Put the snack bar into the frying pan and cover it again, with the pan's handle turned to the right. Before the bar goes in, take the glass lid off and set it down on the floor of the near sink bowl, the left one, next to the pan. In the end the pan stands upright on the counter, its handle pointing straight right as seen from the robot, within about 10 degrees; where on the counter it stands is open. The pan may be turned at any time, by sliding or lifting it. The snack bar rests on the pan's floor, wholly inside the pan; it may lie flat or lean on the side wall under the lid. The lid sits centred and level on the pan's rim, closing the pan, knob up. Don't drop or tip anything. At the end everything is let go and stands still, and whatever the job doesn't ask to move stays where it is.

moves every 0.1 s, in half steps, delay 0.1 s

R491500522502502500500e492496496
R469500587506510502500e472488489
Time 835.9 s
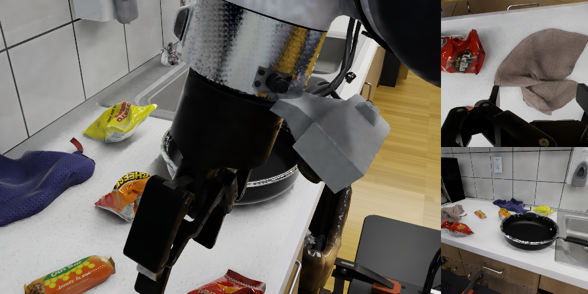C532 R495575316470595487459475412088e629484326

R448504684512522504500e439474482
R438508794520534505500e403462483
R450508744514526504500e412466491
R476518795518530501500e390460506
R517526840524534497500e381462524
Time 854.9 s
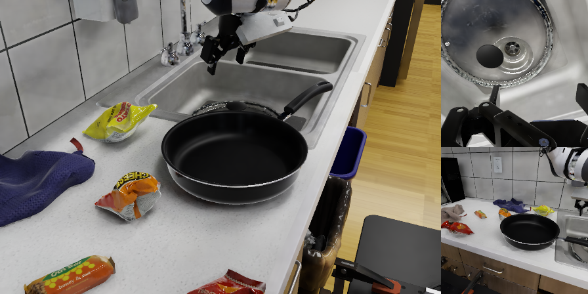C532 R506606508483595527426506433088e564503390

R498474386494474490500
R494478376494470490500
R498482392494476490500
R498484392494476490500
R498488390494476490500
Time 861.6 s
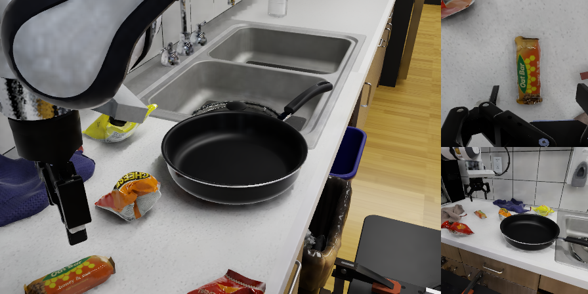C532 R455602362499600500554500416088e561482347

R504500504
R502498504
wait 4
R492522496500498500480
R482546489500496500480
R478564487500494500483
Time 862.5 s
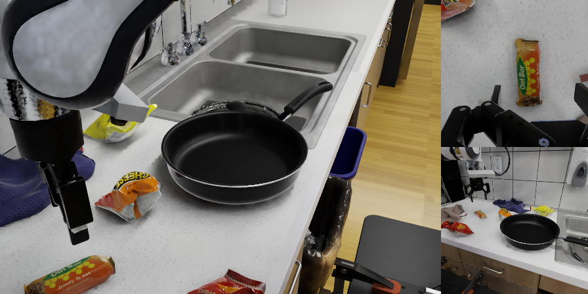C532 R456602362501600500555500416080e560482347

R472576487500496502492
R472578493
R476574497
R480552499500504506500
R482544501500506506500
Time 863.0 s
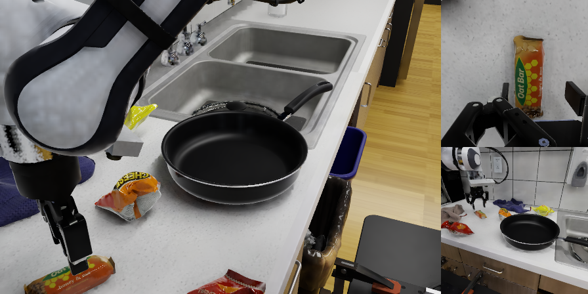C532 R454616360503600500559498419067e553487350

R484536501500506506500
R484534501500506506500
R486532498500504506500
R486528498500504506500
R486526498502506506500
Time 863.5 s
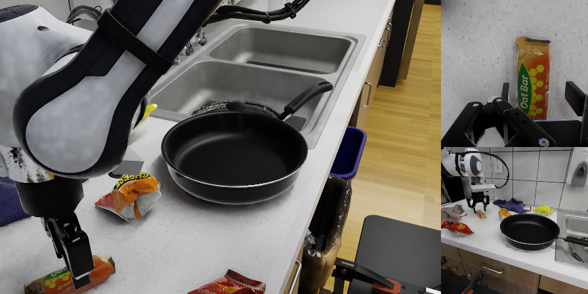C532 R454622360503600499559498419067e550489352

R486524498502506506500
R486524496502506506500
R486524496500506506500
R486518498500506506500
R486512498500506506500
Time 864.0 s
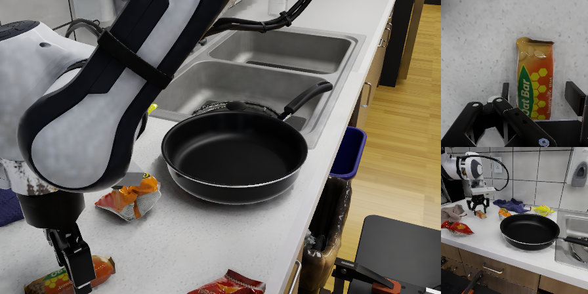C532 R454625360503600500558498419067e548490353

R486506498500504508500
R486504498502504508500
R488504498502504506500
R490504498500504506500
R490504496500506506500
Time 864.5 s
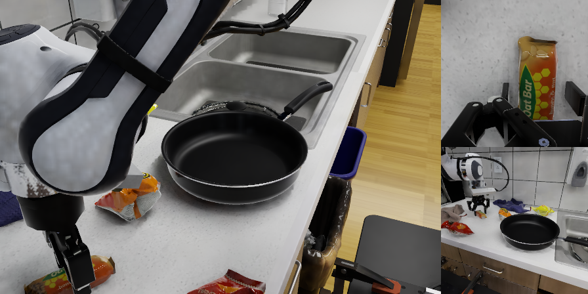C532 R454626360503600500559498419067e547491353

R490504498500506506500
R490504498500506506500
R490504498500506506500
R490504496500506506500
R490504496500506506500
R492504496500504504500
R494504496
R494502498
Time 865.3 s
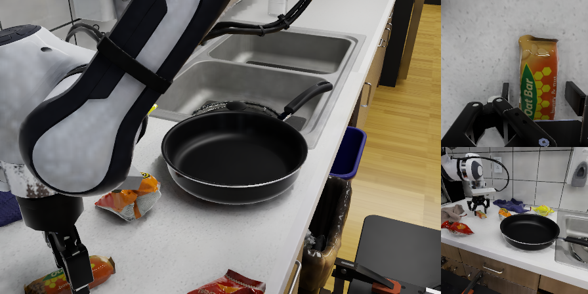C532 R453626360502600500558499418067e547491353

R494502498
R494502498
R494502498
R494502498
R496502498
R498502498
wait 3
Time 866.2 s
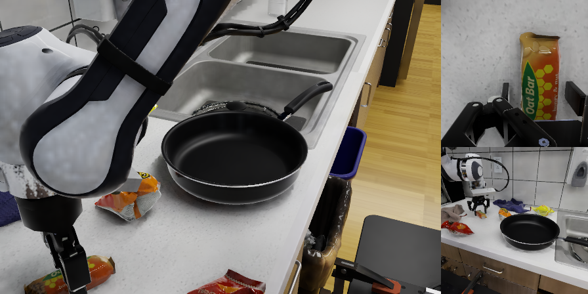C532 R452626360501600500557499418067e547491353

R502500498500500502460
R502502498500500502460
R504502498500500500460
R504502498500500500460
R504500498500500500460
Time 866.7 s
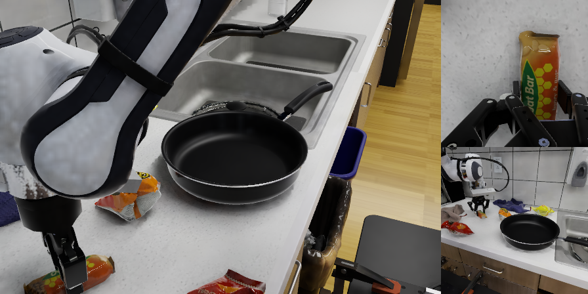C532 R452626360500600500557500418044e547491353

R504500498500500500460
R504500498500500500460
R504500498500500500460
R504500498
R504500498
R504500498
R504500498
R504466498
R504432498
R506388500
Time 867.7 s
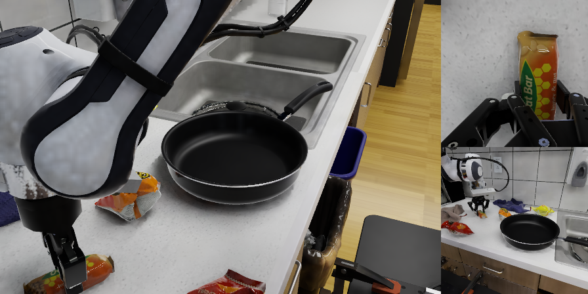C532 R451625360499600500557501418042e549490352

R510350500
R533346525498508496490
R554356550498516496490
R570402570496520496490
R581444575496522496490
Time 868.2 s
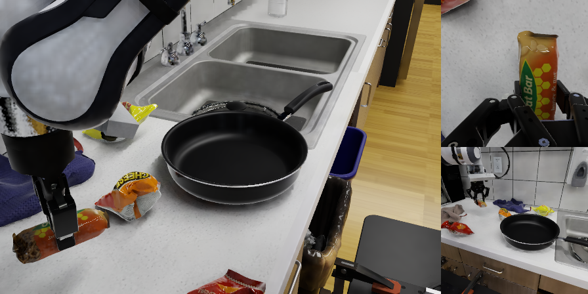C532 R454602366498600502550503413042e559483348

R587476575494522496490
R568490550494516496490
R564490548494516496490
R562486552494518498490
R566484562496522500490
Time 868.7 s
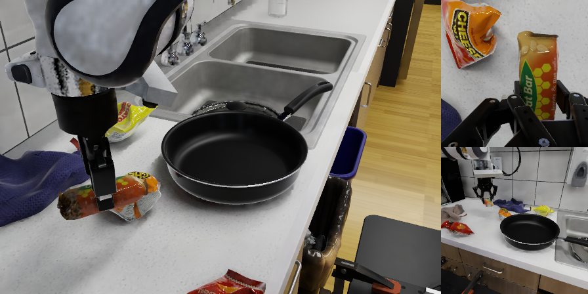C532 R464601377500600502539502408042e566480347

R554484548496518500490
R556482550496518502490
R556484552496520502490
R562484562496524502490
R548484548496520504490
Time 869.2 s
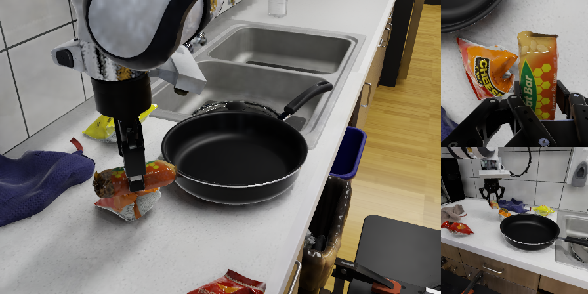C532 R474601388502600502527501404042e570479347

R550486550496520504490
R550486552496522504490
R558486562498524504490
R546486549498520504490
R548486550498520504490
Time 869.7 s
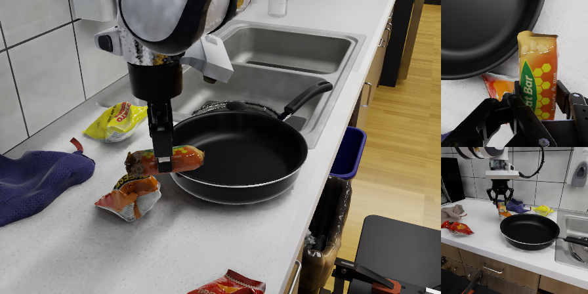C532 R484601400502600501514501401042e574478348

R550486552498522504490
R556486560496526504490
R544486547496520504490
R546486551496522504490
R548488552498522504490
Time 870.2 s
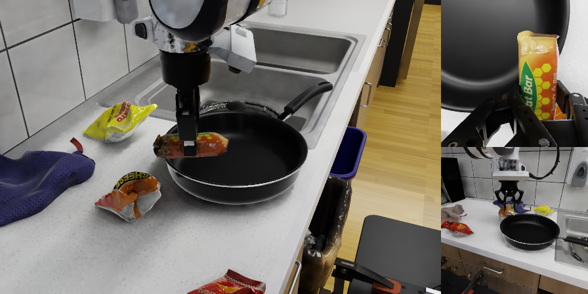C532 R493601411502600501500501400042e576477349

R554488562498526504490
R542488549498520504490
R544492551498524504490
R546496555498528504490
R550500560498530504490
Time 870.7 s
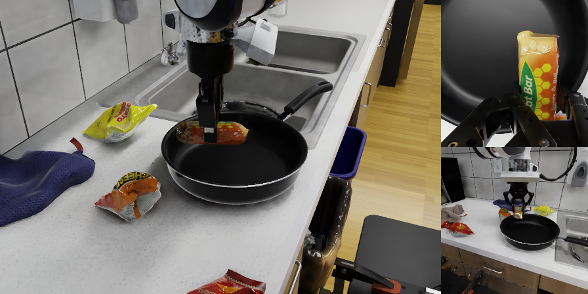C532 R502601422502600501486501401042e578477350

R550522562498524504490
R546544559496518502490
R534552547496512502490
R517570531496508502490
R503574520
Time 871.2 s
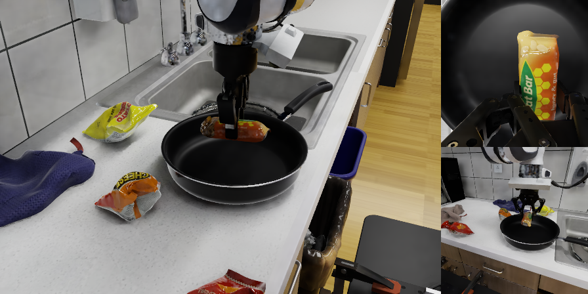C532 R512606431501600501473502404042e577478354

R496572510
R494554506
R496544508
R496534508
R496530508
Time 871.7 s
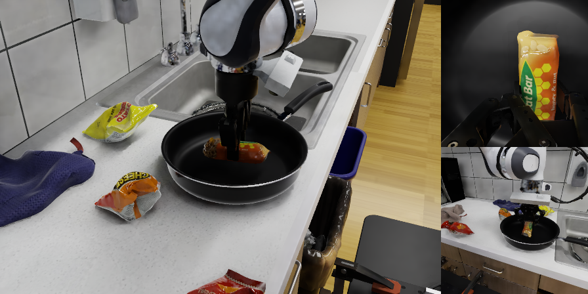C532 R512618432501600501472501404042e573481360

R496524508
R498522508
R498520508
R498518508
R498520508
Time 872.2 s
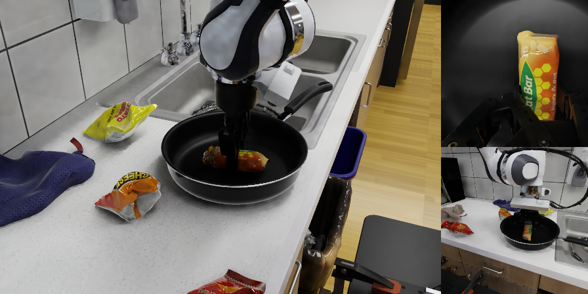C532 R512623432501600501472501404042e571483363

R498520508
R498514508
R498510508
R498504508
R498502508
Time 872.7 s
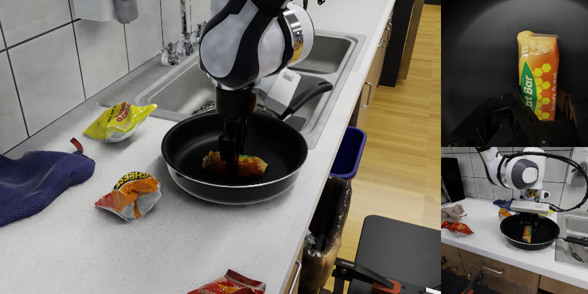C532 R512625432501600501472501404042e569484364

R500502508
R500502508
R500502508
R498502508
R498502506
R498502506
R498502506
R498502506
R498502506
R498502506
R498502504
R498502502
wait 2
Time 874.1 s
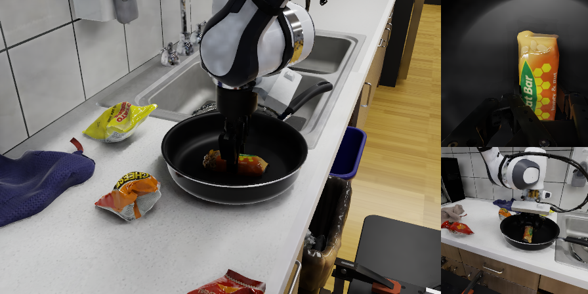C532 R512625433500600500471500404042e569484365

hold
R498502500500498500521
R498502500500498500521
R498502500500498500521
R498500500500498500514
R498496500500500500506
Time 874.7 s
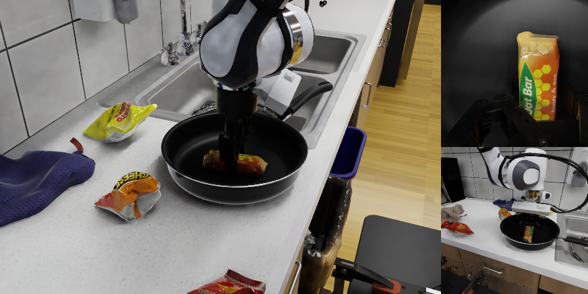C532 R512626433500600500472500404060e569484365

R498494500
R498494500
R498494500
R498494500
R498494500
R498492500
R498494500
R500460498
R500428498
R504392512
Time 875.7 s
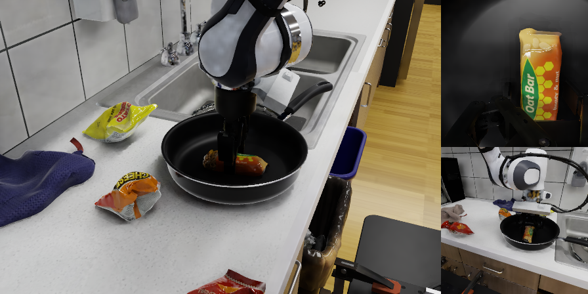C532 R511625434500600500472500404063e569484365

R509366522
R513374542502512502524
R518396557506526506524
R517436541504524506521
R518466549504530506512
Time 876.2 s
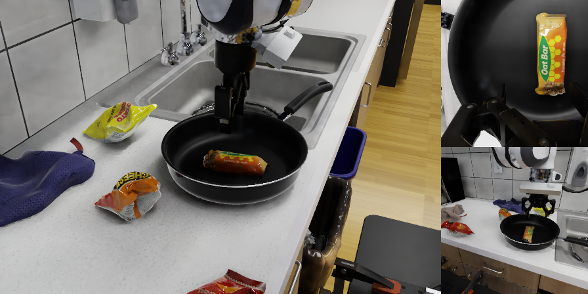C532 R510607443497600504467502406079e574481360

R514482558504534506500
R510486564504534506500
R507492580506536508500
R503498590508536510500
R501502592508536510500
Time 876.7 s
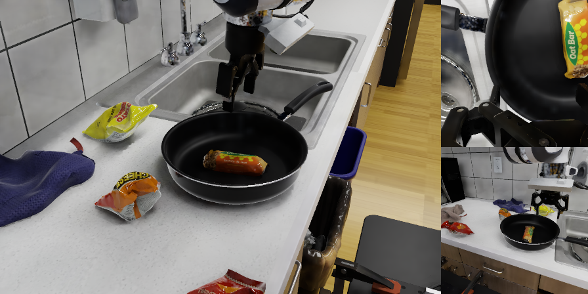C532 R513603455493599508450503413088e575481362

R499504596508536510500
R497504598508538510500
R497502596508538510500
R497502598508538510500
R497500600508538510500
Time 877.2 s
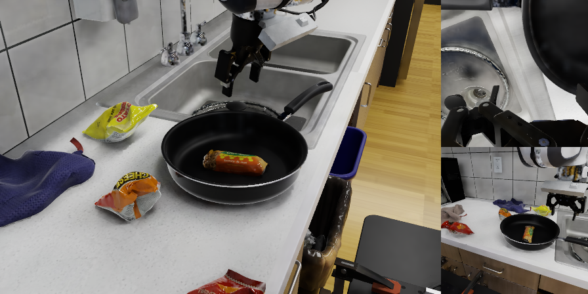C532 R515603474489598516431504428088e572486371

R497500598508536510500
R497502600510538510500
R497504602510538510500
R497506594508536510500
R495512594510538512500
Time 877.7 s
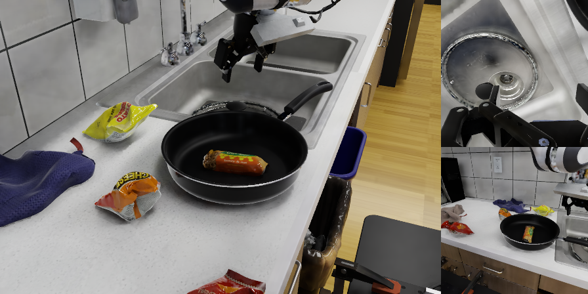C532 R516603490487596524418503443088e569491378

R495516598510542512500
R495516580508536510500
R495524578506526508500
R495532580504516504500
R495532580504512504500
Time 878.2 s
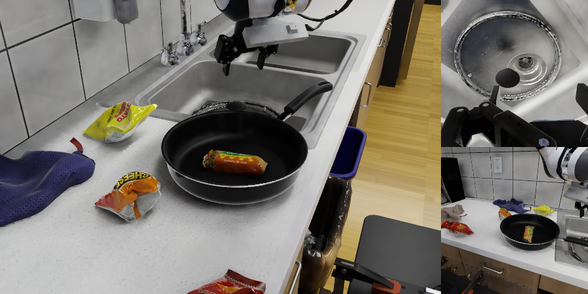C532 R517607506487594531408501460088e565499386

R497546580502508502500
R495560578502506502500
R493570576
R488554556
R484556555
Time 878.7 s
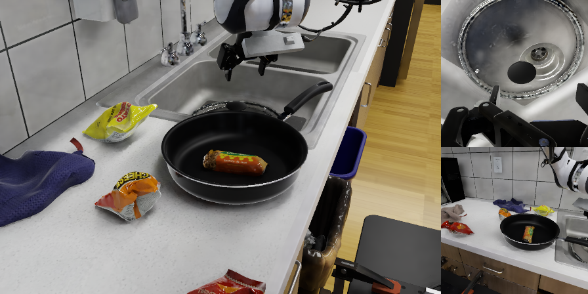C532 R519617517488594533407501463088e563509395

R482558555
R482550549
R483554545
R481558541
R479560537
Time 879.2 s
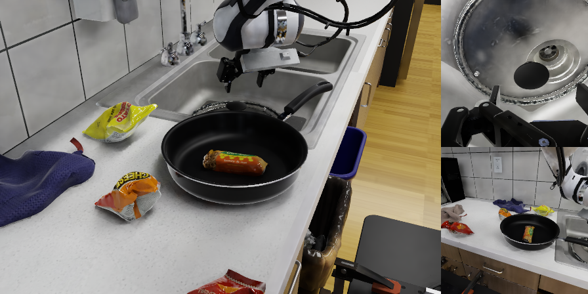C532 R519628525489594533407501464088e561521402

R477562535
R477546527
R479540525
R479534523
R481530521
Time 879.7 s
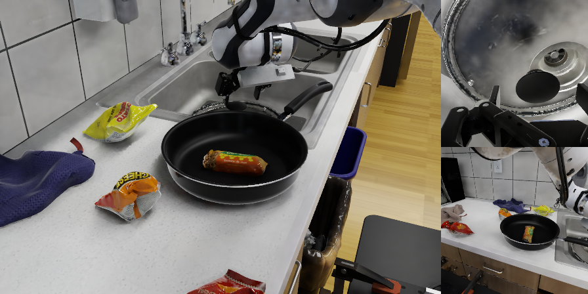C532 R518639530489594533407502464088e560532406

R483524517
R482520513
R484516511
R484514509
R484512507
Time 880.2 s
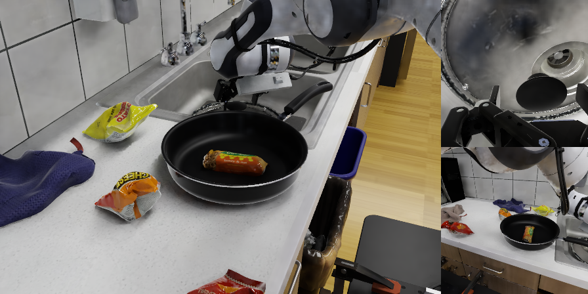C532 R516644532488593534407502463088e560539408

R486512506
R486512504
R488508502
R488502498
R488498496
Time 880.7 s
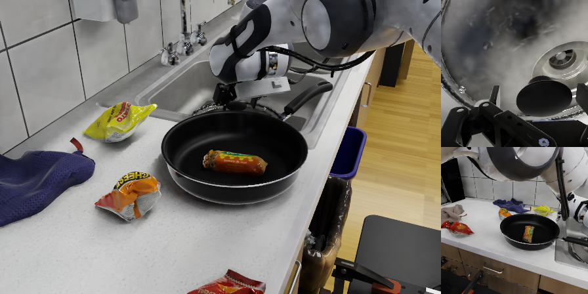C532 R516647534488593535407502463088e560543409

R488494496494500502500
R490494494494500502500
R490494494494500502500
R492496494
R492496494
